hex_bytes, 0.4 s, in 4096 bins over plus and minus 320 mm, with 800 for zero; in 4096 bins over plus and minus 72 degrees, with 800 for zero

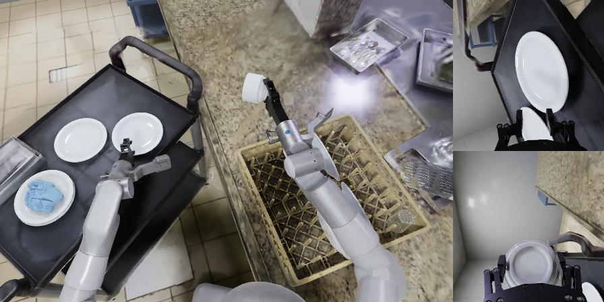R 121 659 567, -28 7 96, 10 99 -4, 70. L -338 881 501, -13 55 83, 10 84 -54, 33. Camera 1041, 0 87 49, 100 0 0

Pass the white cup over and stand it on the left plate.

80280280080080080096388982B8477B189171685C
